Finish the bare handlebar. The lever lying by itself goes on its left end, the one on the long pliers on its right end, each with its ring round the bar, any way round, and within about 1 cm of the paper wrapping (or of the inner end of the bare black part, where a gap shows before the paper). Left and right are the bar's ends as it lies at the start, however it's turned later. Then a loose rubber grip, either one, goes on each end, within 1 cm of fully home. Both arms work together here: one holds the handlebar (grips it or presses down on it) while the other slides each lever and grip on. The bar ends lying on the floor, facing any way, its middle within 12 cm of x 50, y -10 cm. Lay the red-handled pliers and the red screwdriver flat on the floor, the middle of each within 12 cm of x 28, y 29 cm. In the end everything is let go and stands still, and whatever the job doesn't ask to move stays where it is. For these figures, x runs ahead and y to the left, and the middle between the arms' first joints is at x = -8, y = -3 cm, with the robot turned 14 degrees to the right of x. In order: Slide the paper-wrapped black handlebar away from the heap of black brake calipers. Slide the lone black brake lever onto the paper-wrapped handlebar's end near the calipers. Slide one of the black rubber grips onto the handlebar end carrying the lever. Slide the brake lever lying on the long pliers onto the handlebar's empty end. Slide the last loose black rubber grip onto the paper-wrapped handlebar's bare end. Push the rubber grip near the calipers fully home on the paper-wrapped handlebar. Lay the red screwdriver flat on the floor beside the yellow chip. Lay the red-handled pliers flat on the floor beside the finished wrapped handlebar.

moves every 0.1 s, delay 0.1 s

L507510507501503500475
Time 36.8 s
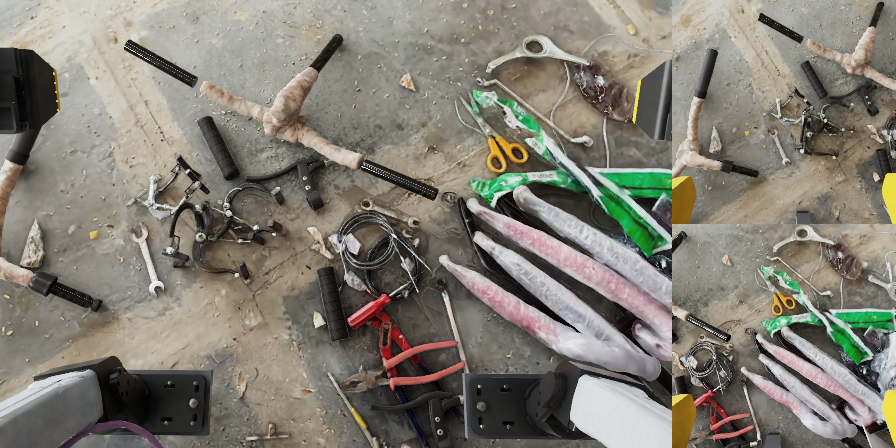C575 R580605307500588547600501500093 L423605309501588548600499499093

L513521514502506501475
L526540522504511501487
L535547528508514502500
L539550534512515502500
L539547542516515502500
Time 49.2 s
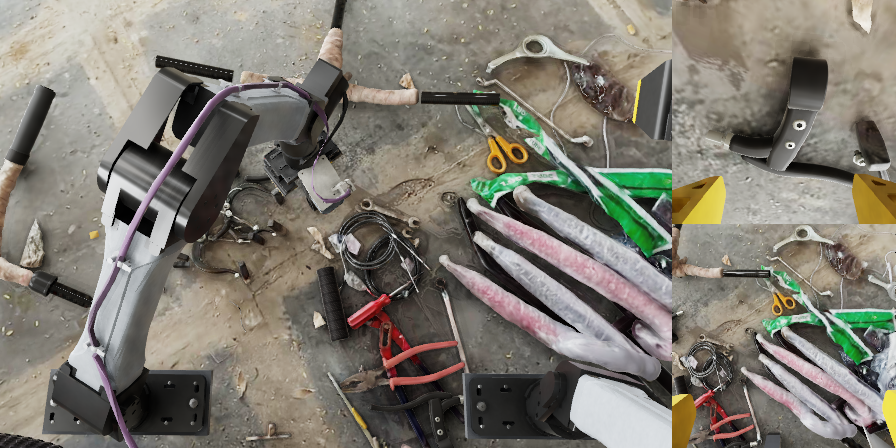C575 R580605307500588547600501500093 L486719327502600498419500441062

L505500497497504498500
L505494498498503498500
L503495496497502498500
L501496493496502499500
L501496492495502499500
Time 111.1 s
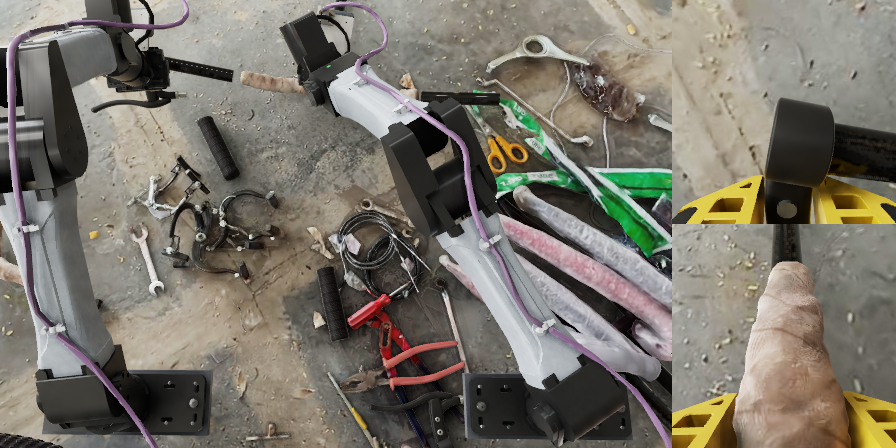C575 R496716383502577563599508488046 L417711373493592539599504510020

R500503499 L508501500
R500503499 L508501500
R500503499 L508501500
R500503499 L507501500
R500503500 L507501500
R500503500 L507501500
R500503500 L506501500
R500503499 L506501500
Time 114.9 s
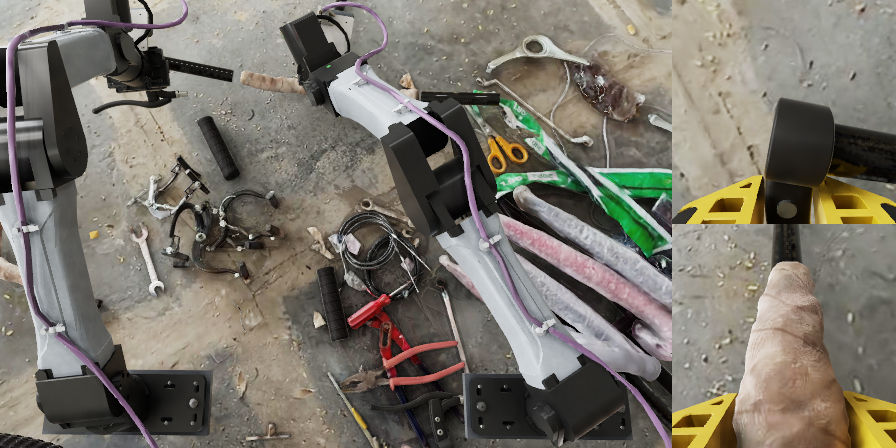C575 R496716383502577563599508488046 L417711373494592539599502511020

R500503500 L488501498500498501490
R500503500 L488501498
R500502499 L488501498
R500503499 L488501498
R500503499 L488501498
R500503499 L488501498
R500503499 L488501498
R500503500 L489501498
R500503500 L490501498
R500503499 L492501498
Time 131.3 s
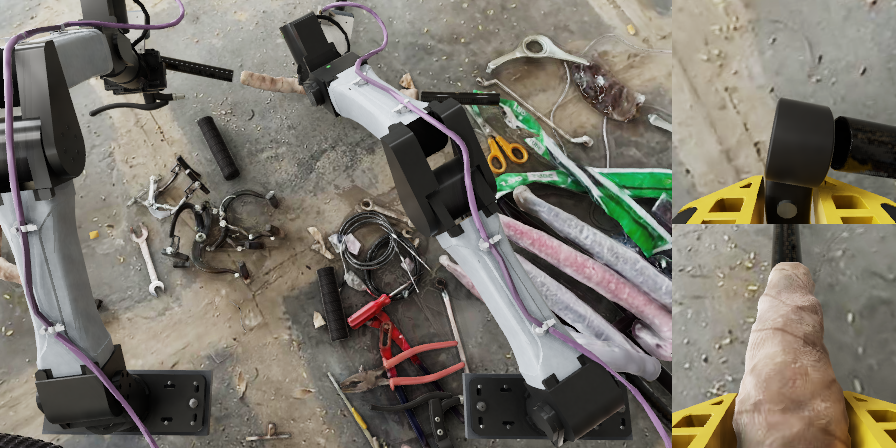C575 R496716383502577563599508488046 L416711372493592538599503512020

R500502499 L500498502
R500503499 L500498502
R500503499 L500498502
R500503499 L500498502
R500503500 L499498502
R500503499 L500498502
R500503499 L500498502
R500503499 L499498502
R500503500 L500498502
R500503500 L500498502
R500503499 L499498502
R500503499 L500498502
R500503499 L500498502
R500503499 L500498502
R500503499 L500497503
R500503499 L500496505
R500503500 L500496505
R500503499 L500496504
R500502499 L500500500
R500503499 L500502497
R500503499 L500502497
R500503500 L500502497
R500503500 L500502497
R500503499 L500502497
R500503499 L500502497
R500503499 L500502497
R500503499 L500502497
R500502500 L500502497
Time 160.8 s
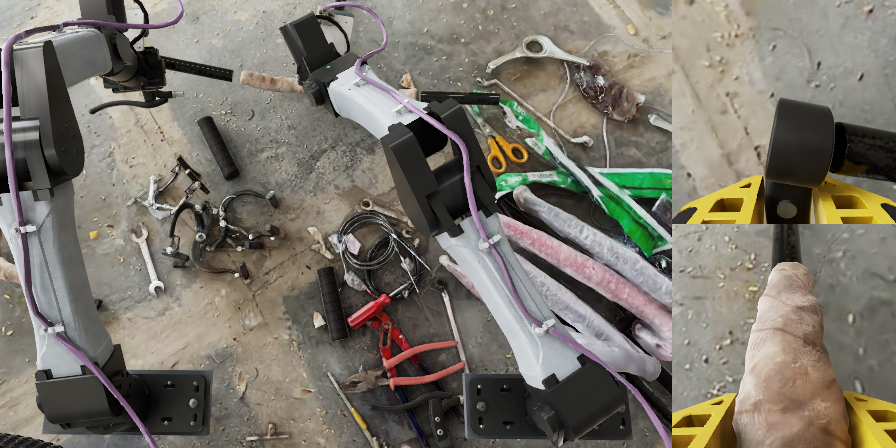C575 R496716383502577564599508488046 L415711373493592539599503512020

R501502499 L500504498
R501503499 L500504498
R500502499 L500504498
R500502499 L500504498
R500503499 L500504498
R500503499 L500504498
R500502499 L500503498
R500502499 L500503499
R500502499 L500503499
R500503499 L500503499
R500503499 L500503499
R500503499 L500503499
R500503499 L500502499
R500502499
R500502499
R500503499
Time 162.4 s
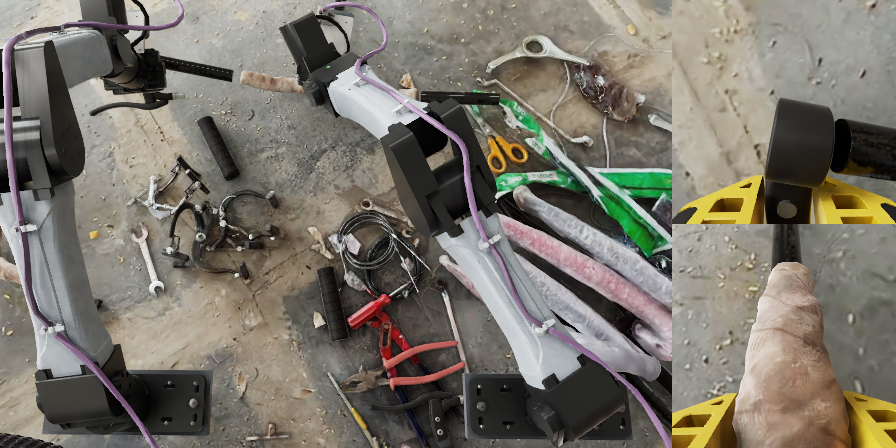C575 R496716383502577564599508488046 L416711372493592539599503511020

R500503499 L506500501500501500490
R500503499 L512500502500503500490
R500502499 L515500502500503500490
R500503499 L517500502500503500490
R500502499 L516500502500503500490
R500503499 L513500502
R500502499 L508500501
R500502499 L505500501
R500502499 L505499501
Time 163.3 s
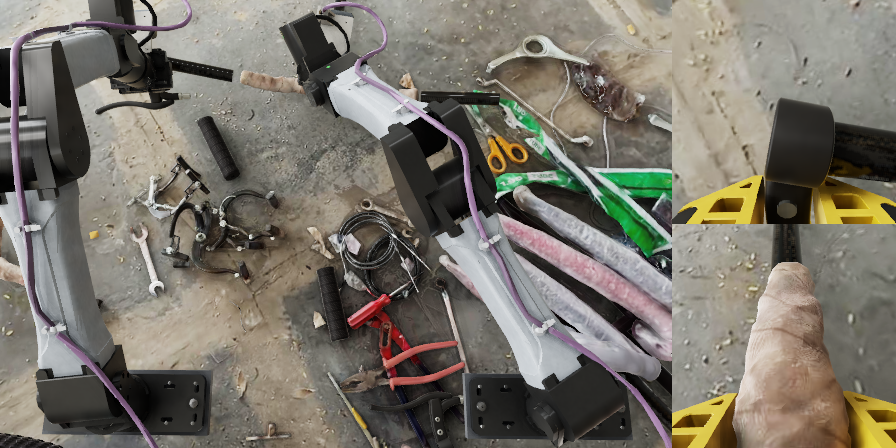C575 R496716383502577564599508488046 L418711373494592539600503509020

R500503499 L505499501
R500503499 L505499501
R500502499 L504499501
R500502499 L504499501
R500502499 L503499501
R500502499 L503499501
R500503499 L502499501
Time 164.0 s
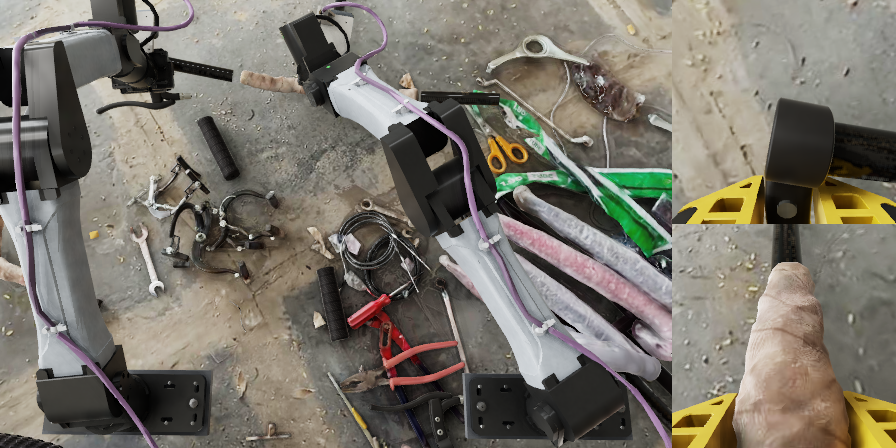C575 R496716383502577564599508488046 L419712373493592539600503509020

R500503499 L502499501
R500502499
R500502499
R500502499 L500500500501499504490
R500503499 L499500500501497509490
R500503499 L501500499502497511490
R500502499 L501500499502498512490
R500503498 L502500499503498509490
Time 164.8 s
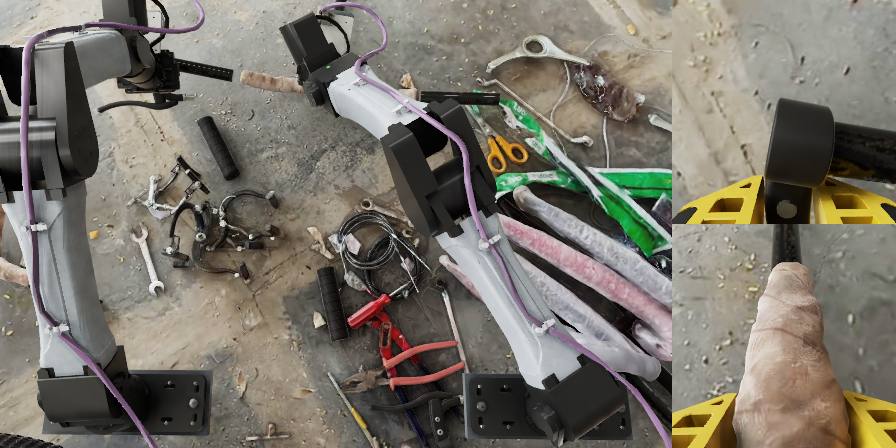C575 R496716383502577564599508488046 L420712373487591539599510508020

R499503498 L502500499502497505490
R499503498 L503500499502497503490
R500503498 L506500499502497502490
R500503499 L511502497501497502490
R500502498 L516503497501497501490
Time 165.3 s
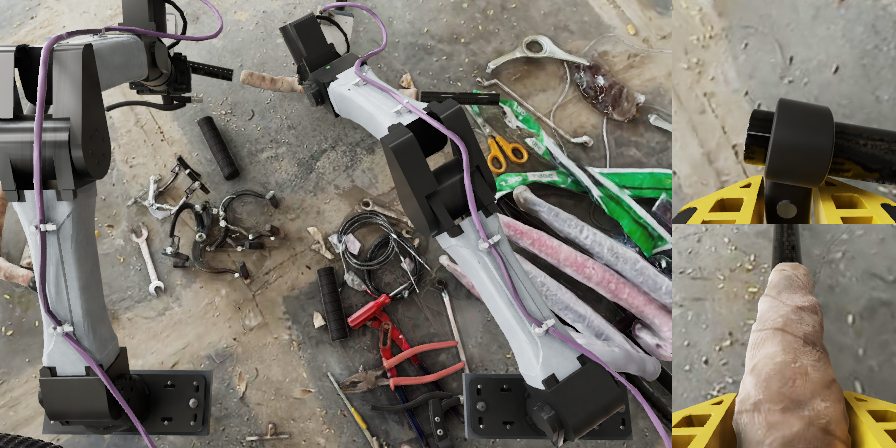C575 R496716383502577564599508487046 L424712373483590539599515507020

R499502498 L519504497501496501490
R500502498 L521505496502496500490
R500503498 L522506496503497500490
R500502498 L522507496505497500490
R500502498 L521507497506497500490
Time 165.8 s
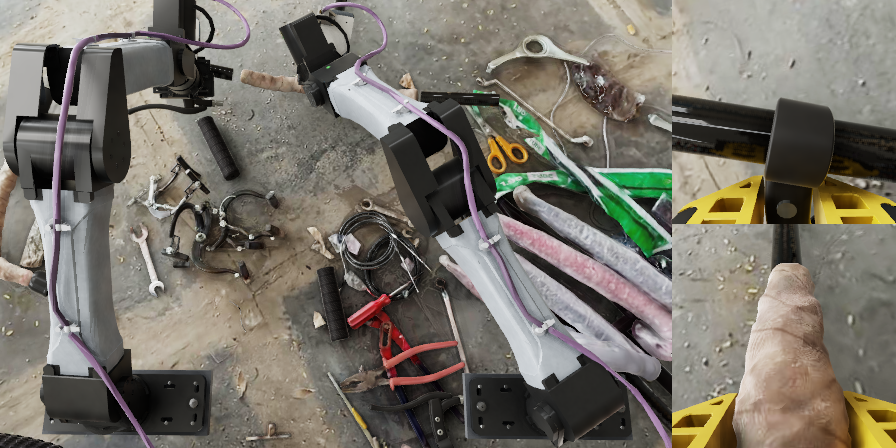C575 R496716383502577564599508487046 L434714372483590540599516507020

R500502498 L519507498507497500490
R500502498 L518506499508497500490
R500503498 L517506499508497500490
R500502498 L518506499508497500490
R500502498 L520506499508497500490
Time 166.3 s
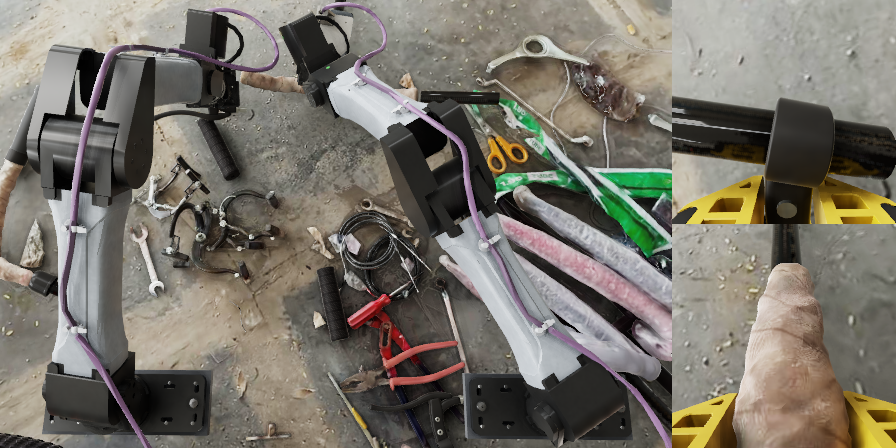C575 R496716383502576564599508488046 L444717370484587546599515506020

R500502498 L518505500508497499490
R500502498 L515504500507497499490
R500502498 L508503501506496499490
R500502498 L503502501505496500490
R500502498 L498501502504496500490
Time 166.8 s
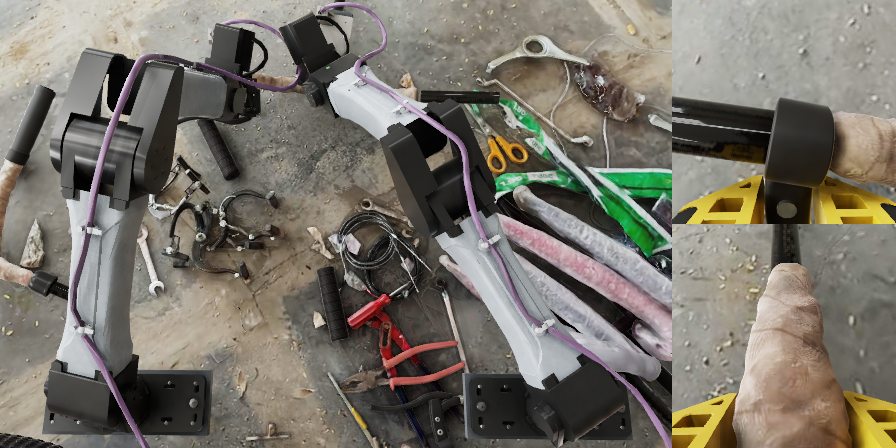C575 R496716383502576564599507488046 L453719370486585551599513506020

R500502498 L495500502504496501490
R500502498 L494499501503496501490
R500502498 L494499501503496501490
R500502498 L494499501503496501490
R500502498 L494499501503496501490
R500502497 L494499501503497501490
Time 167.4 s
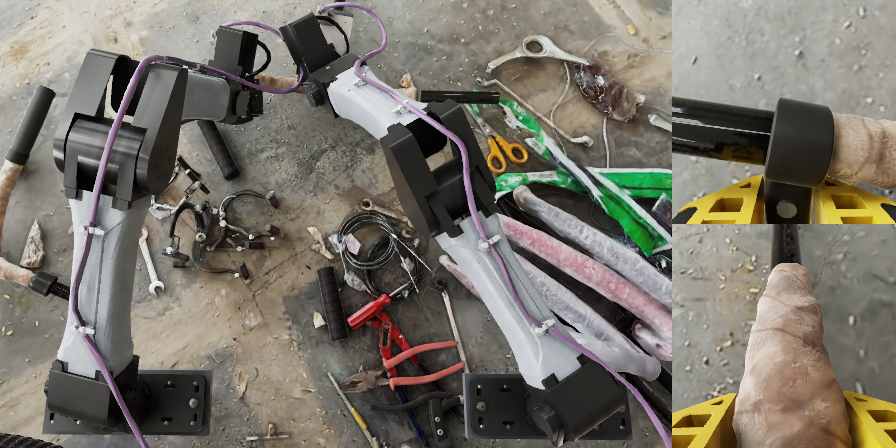C575 R496716383502576564599507488046 L453719370485584552599513507020

R500502498 L496499501
R500502498 L497499501
R500502498 L498499501
R500502498 L498499501
R500502498
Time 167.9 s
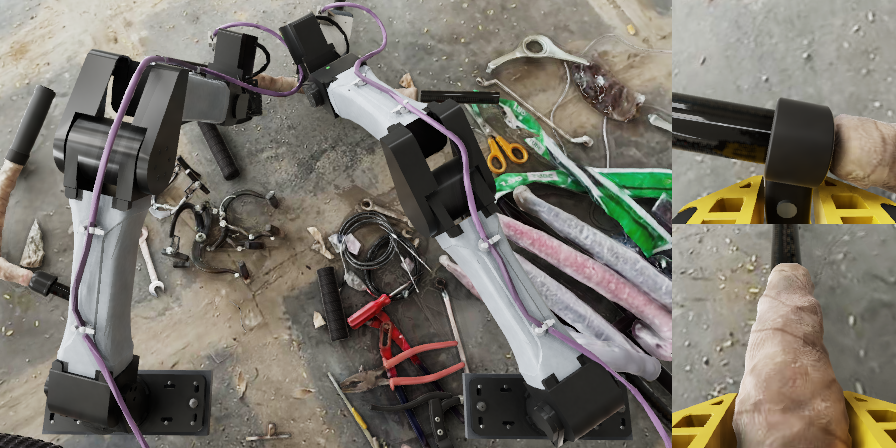C575 R496716383502576564599507488046 L452719370484583554599514509020

R500502498 L499500500500500500535
R500502498 L500500500500500500535
R500502498 L501499501500500499527
R500502497 L502498503
R500502497 L502498503
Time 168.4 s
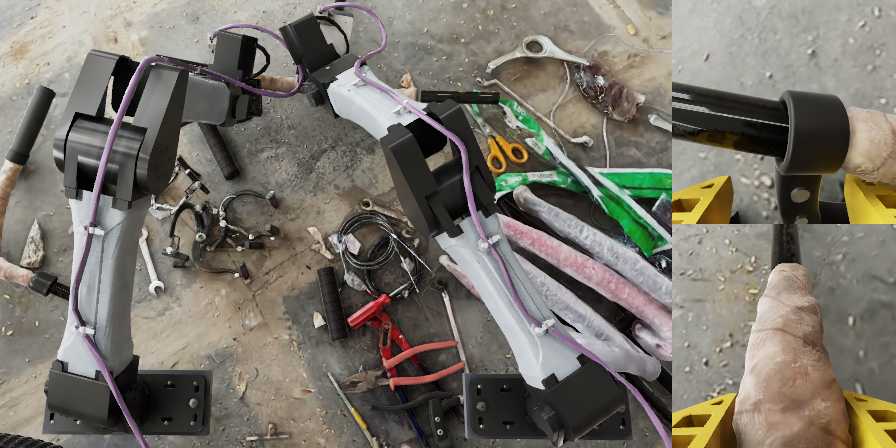C575 R496716383502576565599507488046 L451719369482583553598515510054

R500502497 L503498502
R500502497 L503498502
R500502497 L505488496
R500502498 L507479489
R500502498 L508460475499499498500
R500502498 L509440466499498497500
R500502498 L503436462494489491500
R500502498 L493445456487480486500
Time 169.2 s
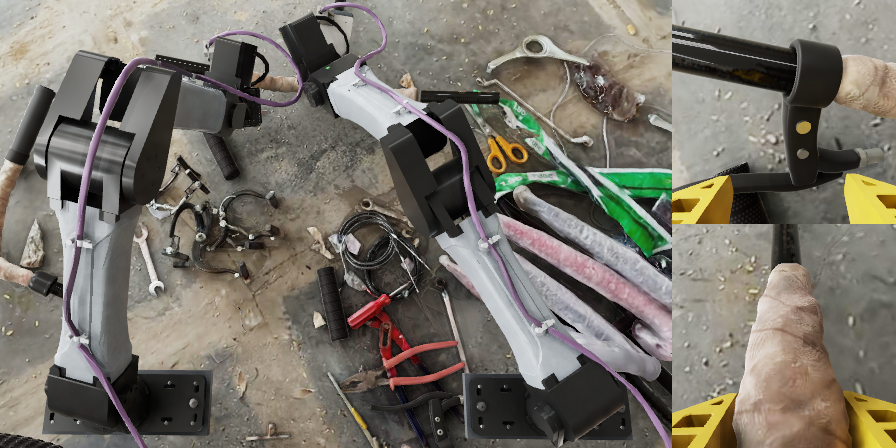C575 R496716383502576565599507488046 L452711361483584552599512512054

R500502498 L480481452479472484500
R500502498 L469514444471467483500
R500502498 L469545454472474488500
R500502498 L477558471479482492500
R500502498 L489556482485492496500
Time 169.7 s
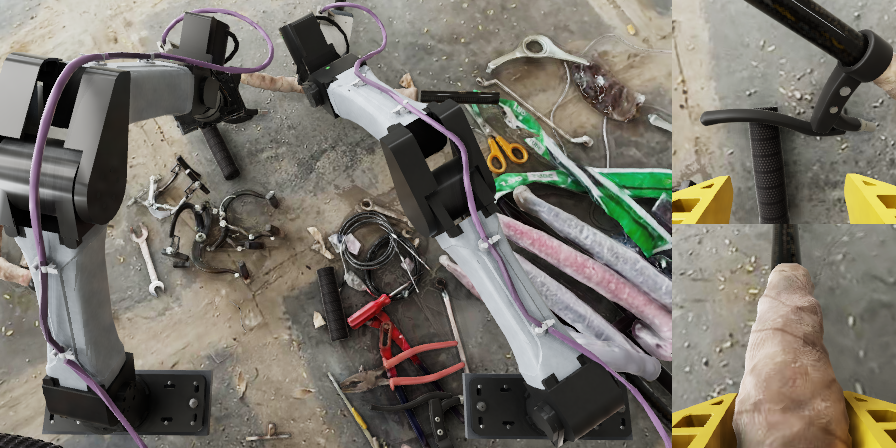C575 R496716383502576565599507488046 L445707354487593534590497544054

R500502498 L495545484488497498500
R500502498 L498521491493499498500
R500502498 L499505499497500499500
R500502498 L499500498
R500502497 L498502495497500500500
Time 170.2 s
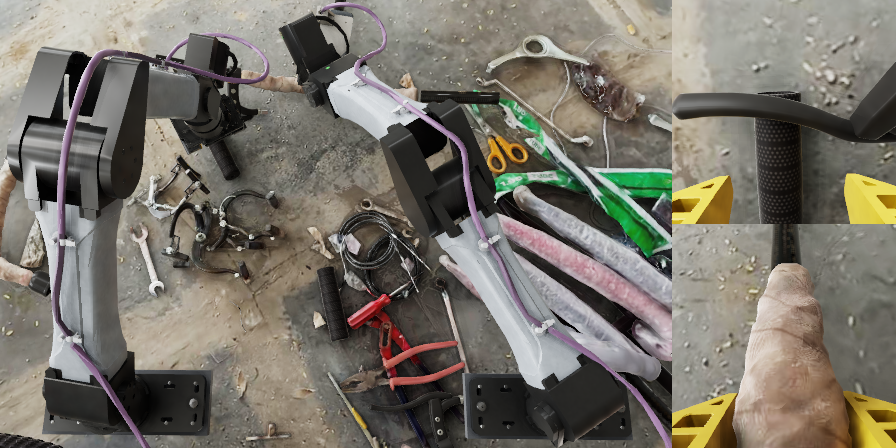C575 R496716383502576565599507488046 L445718351488596527589499546054

R500502498 L497502494496500500500
R500502498 L497502493496500500500
R500502498 L497502493496500500500
R500502498 L497503492496500500500
R500502498 L498502494497500500500
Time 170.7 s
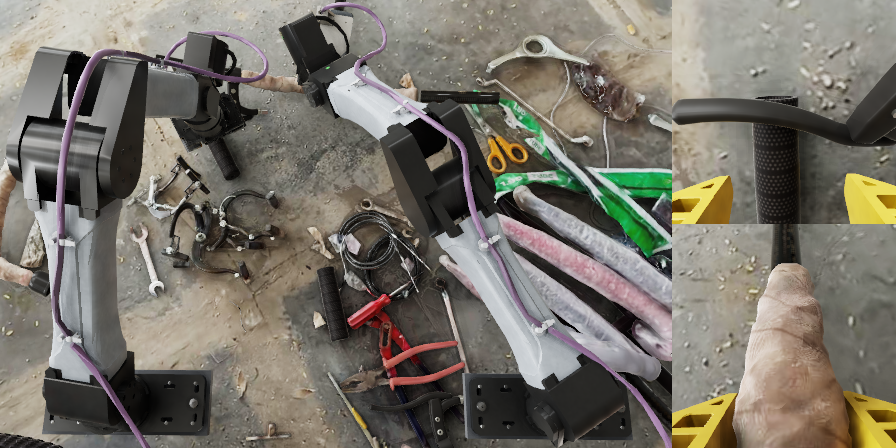C575 R496716383502576565599507488046 L444718351488596527589498546054

R500502498 L499502494497500501500
R500502497 L499502495
R500502498 L500502497
R500502498 L500501498
R500502498
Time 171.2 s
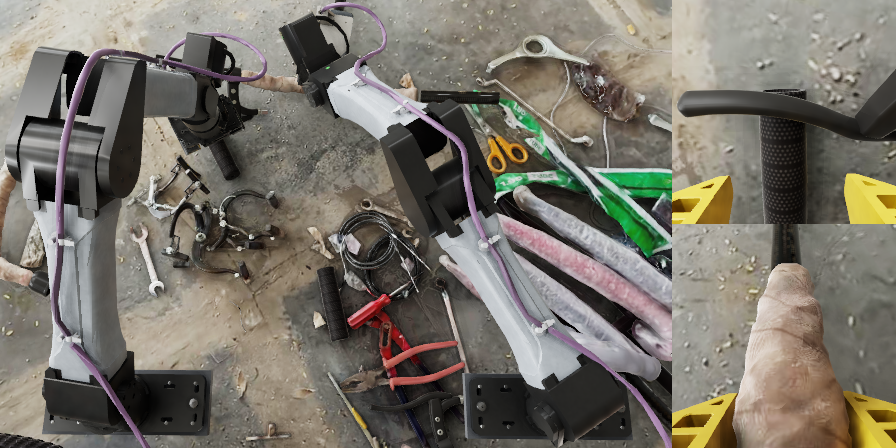C575 R496716383502576565599507488046 L444718350488596525589499546054

R500502498
R500502498
R500502498 L500505496500500501494
R500502498 L500509492501500501494
R500502498 L499513491
R500502498 L498517491
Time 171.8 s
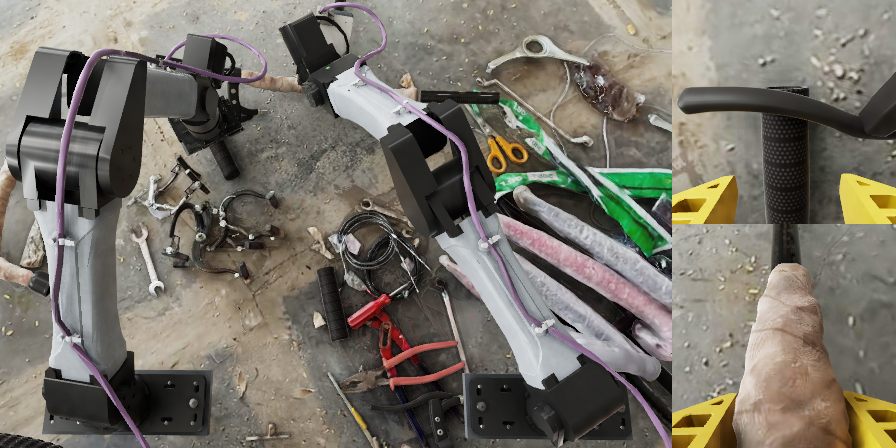C575 R496716383502576565599507488046 L444719348488596523589500546049

R500502497 L497518497
R500502498 L497517501
R500502498 L498511503503499501500
R500502498 L499508506503500501500
R500502498 L499506509504500501500
